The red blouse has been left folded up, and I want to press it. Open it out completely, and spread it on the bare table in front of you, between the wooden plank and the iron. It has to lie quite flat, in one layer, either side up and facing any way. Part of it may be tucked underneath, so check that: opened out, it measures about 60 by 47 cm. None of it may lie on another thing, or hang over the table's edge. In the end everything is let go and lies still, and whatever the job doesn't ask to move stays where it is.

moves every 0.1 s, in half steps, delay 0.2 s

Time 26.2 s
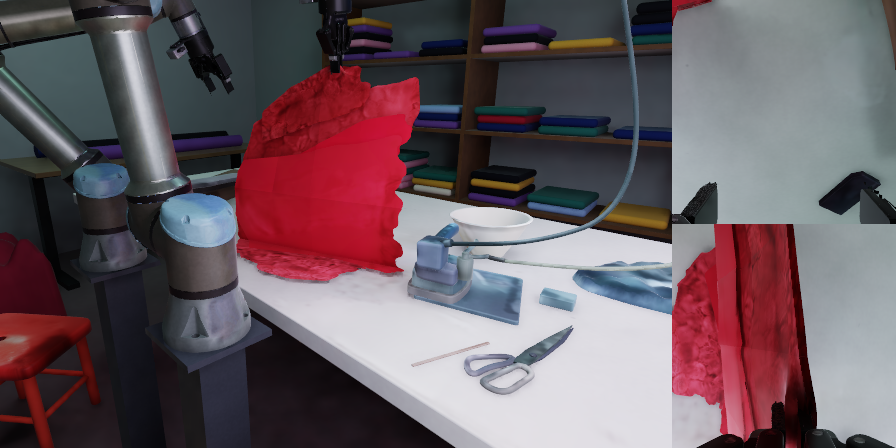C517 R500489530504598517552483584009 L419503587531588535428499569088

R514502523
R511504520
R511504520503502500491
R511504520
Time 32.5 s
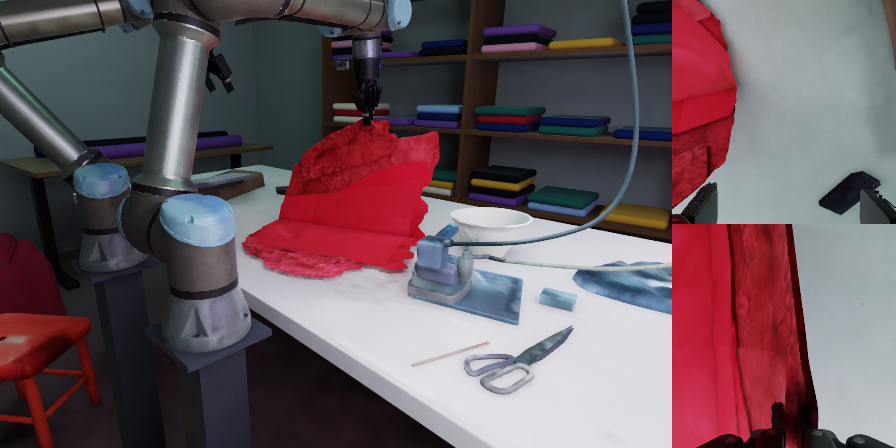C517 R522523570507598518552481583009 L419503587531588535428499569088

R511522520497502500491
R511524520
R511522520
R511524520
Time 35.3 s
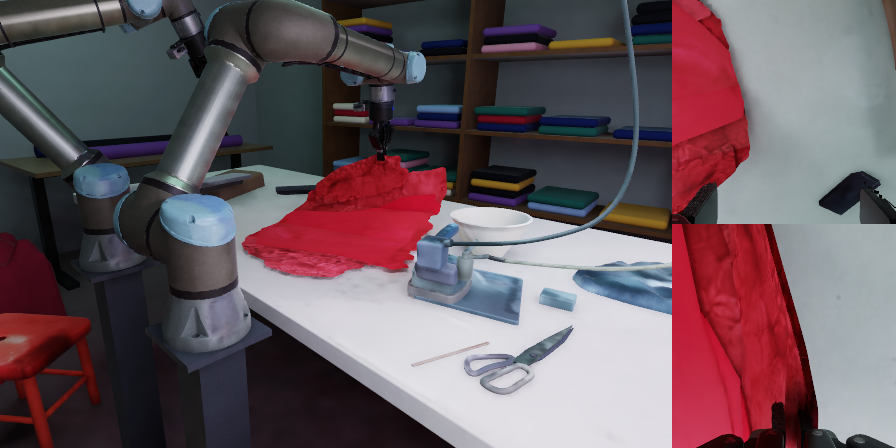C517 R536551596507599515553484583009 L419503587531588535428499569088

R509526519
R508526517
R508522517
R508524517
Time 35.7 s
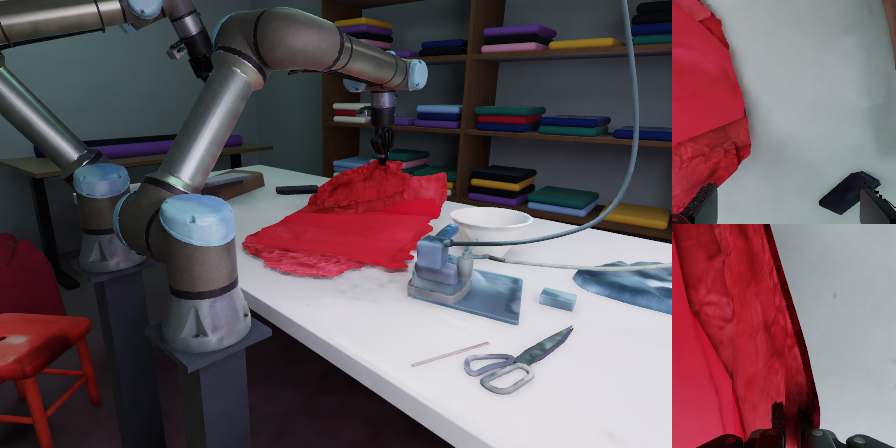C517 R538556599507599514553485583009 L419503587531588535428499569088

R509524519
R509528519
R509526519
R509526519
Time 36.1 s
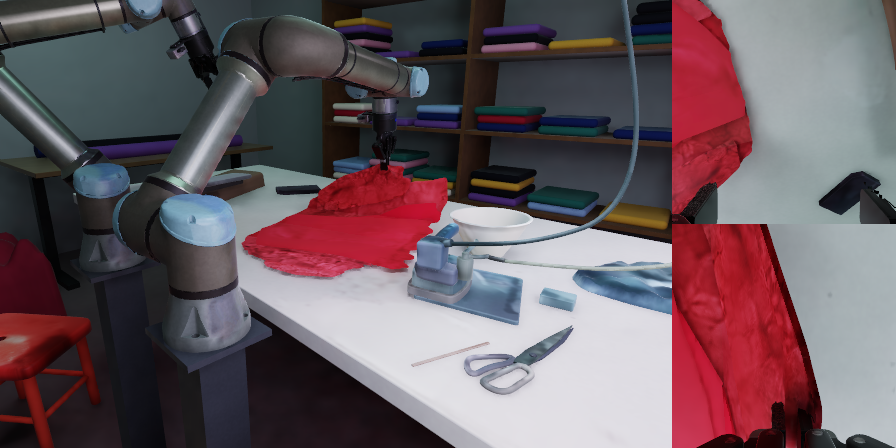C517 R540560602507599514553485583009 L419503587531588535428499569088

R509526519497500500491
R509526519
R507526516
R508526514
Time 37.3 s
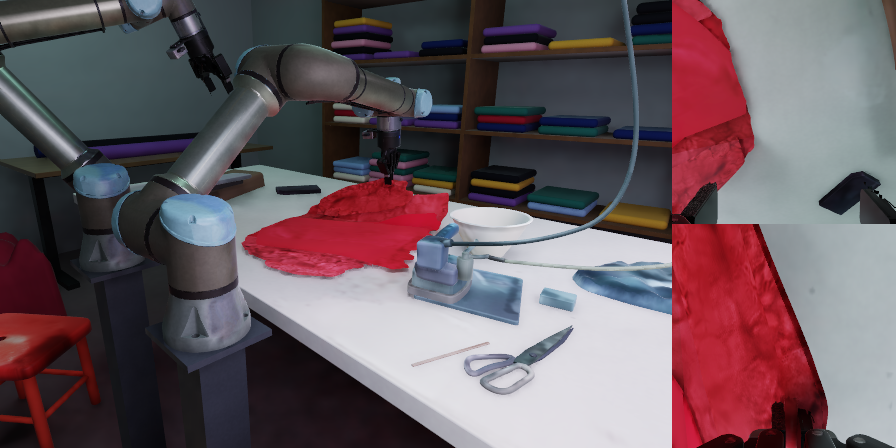C517 R545574612507599513553485584009 L419503587531588535428499569088

R507528513
R507532513
R508530514
R507530516
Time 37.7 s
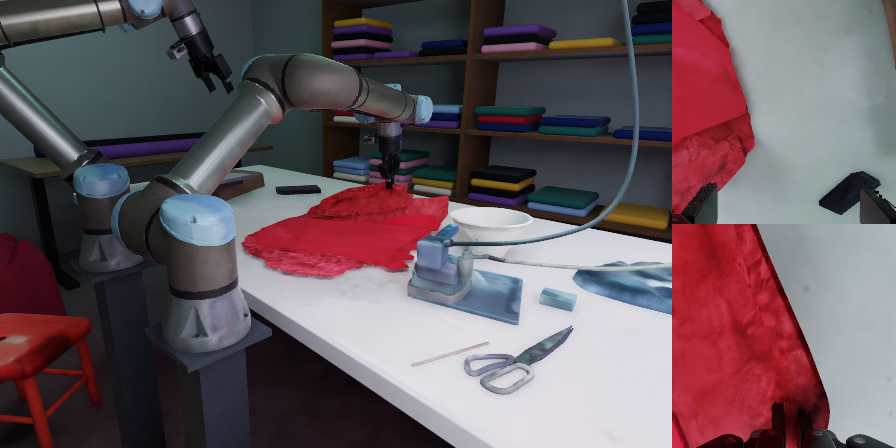C517 R546578615507599512553486584009 L419503587531588535428499569088

R507530516
R505530514
R507528513499500501491
R505526511
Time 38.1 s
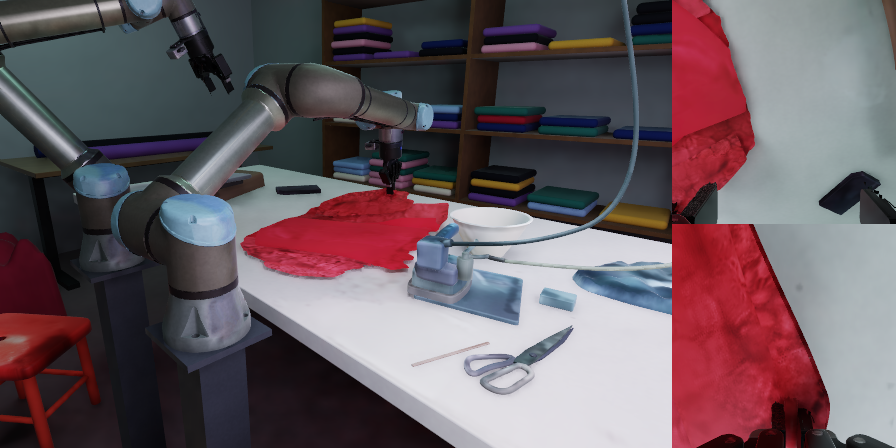C517 R547583618507599512553486584009 L419503587531588535428499569088

R504524510
R503524509
R504520507
R504518507
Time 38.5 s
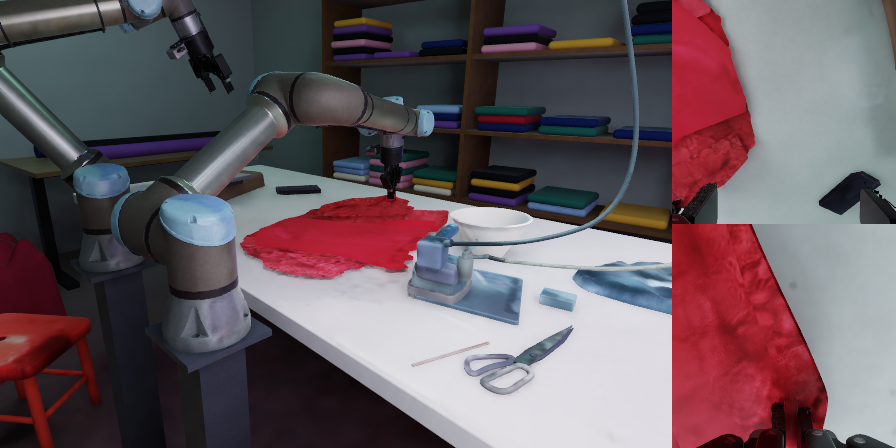C517 R549588620506599511553487584009 L419503587531588535428499569088

R503516506
R503516506
R503514506
R503512506497500500491
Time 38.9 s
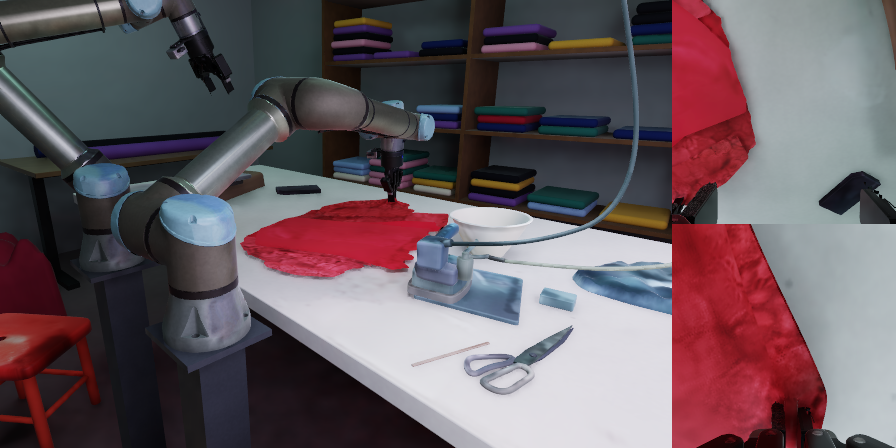C517 R549591621506599511553487584009 L419503587531588535428499569088

R501512504
R500512503
R500512503
R501510504
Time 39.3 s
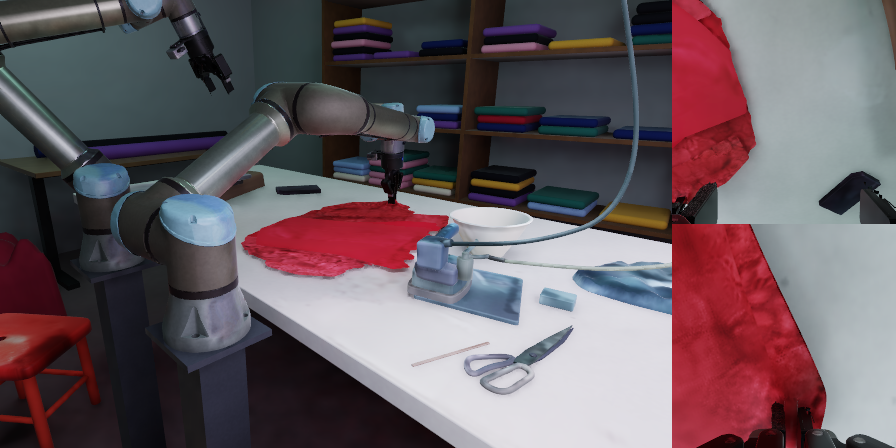C517 R550593622506599510553488584009 L419503587531588535428499569088

R501508501
R501508501
R500508500
R501510501
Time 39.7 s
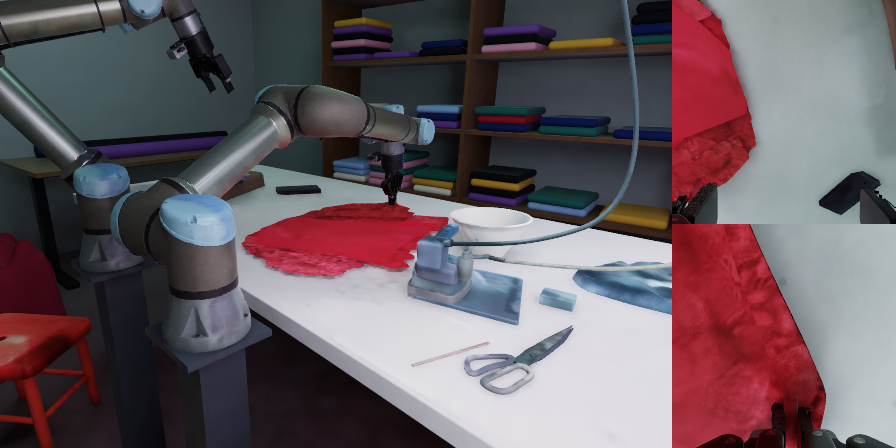C517 R550594623507599510553488584009 L419503587531588535428499569088

R501508501
R501508501
R499506501
R499508501
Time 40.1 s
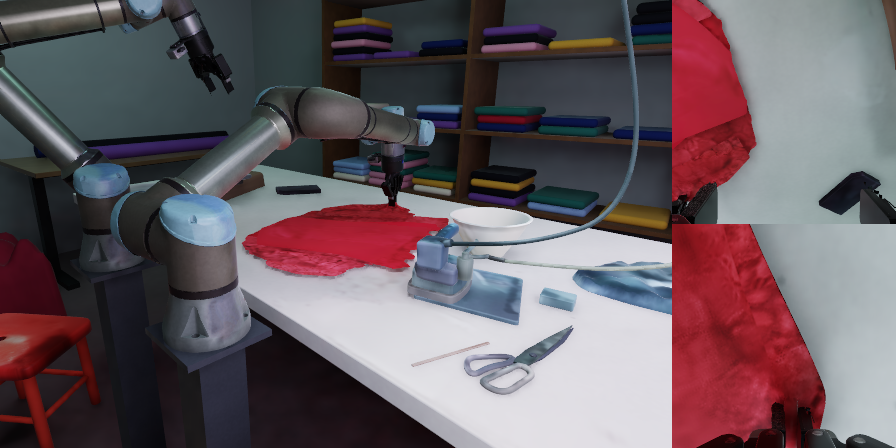C517 R550595623507599510553488584009 L419503587531588535428499569088

R500508503
R501508501
R501506501
R500508500
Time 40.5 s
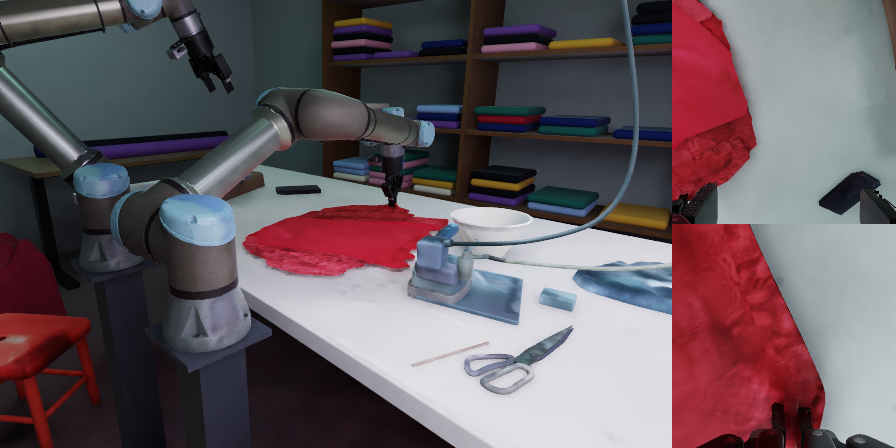C517 R550596624507599510553488584009 L419503587531588535428499569088

R500506500500500500522
R499504499500500500522
R499504499499500501522
R499500499500500500511
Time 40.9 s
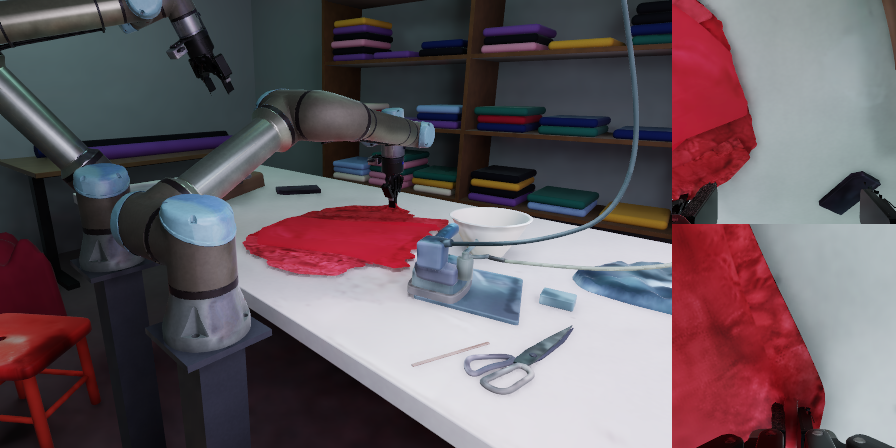C517 R551596624507599510553488584009 L419503587531588535428499569088

hold
hold
R501494501
R501496501
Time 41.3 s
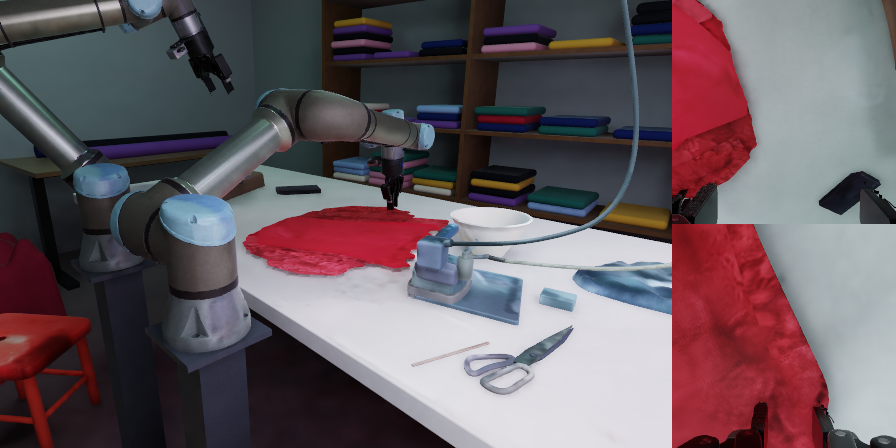C517 R550598624506599510553488584031 L419503587531588535428499569088

hold
hold
hold
hold
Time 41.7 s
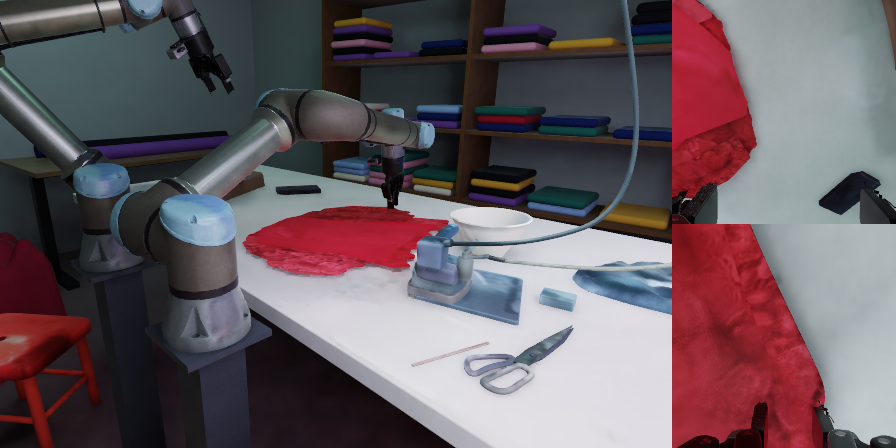C517 R551597624507599510553488584031 L419503587531588535428499569088

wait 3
R497440491501500499500
R485308467507500496500
R468192437513502493500
R474268450510502493500
R477348461507500496500
R490444484
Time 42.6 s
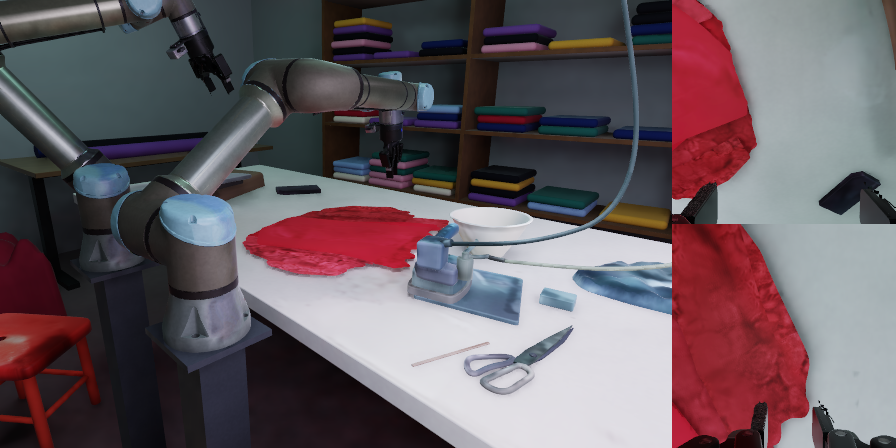C517 R547562618509598515553482583031 L419503587531588535428499569088

R490456487
hold
hold
R501496499
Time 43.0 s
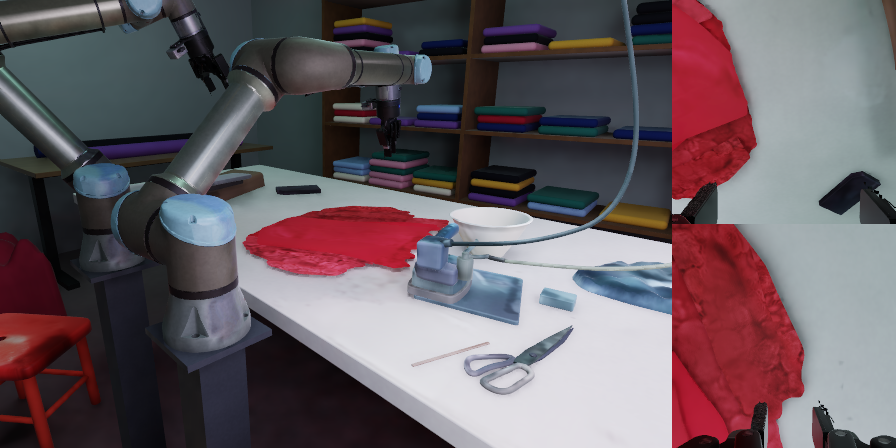C517 R545550614510598517553480583031 L419503587531588535428499569088

R501496499
R501496499
hold
hold
hold
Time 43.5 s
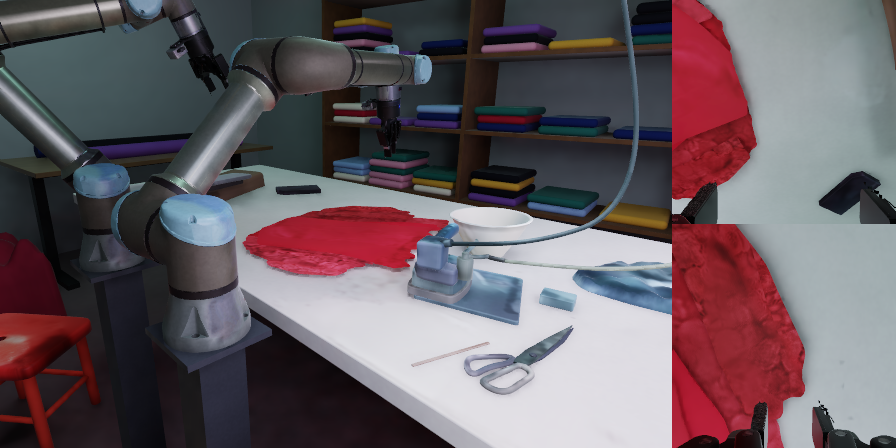C517 R545550614510598517553480583031 L419503587531588535428499569088

hold
hold
hold
hold
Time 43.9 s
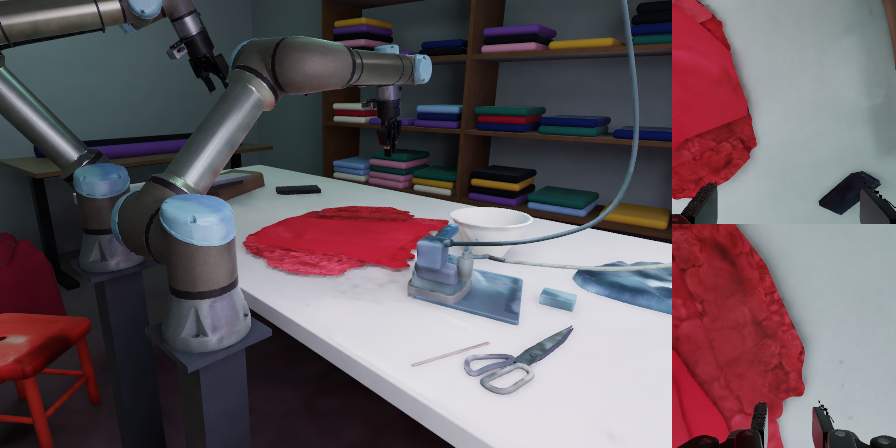C517 R545550614510598517553480583031 L419503587531588535428499569088

hold
hold
hold
hold
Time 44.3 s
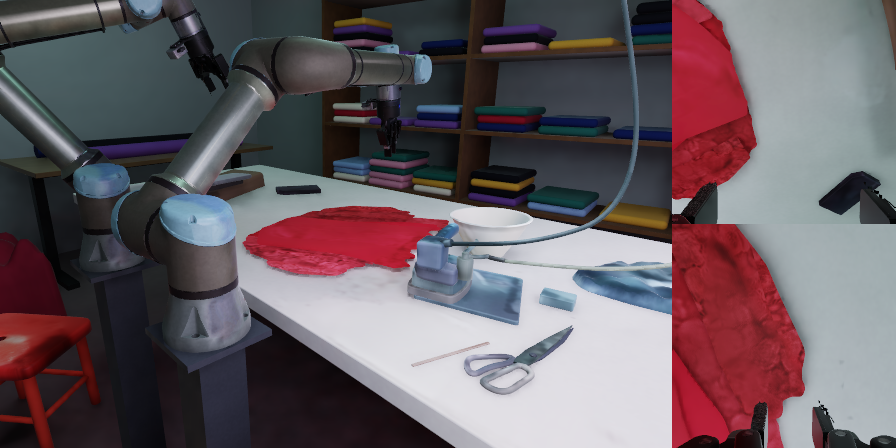C517 R545550614510598517553480583031 L419503587531588535428499569088

hold
hold
hold
hold
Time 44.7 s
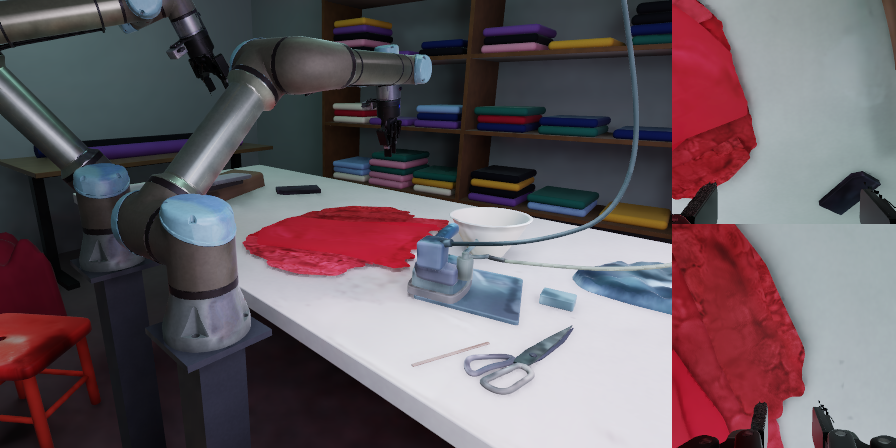C517 R545550614510598517553480583031 L419503587531588535428499569088

done
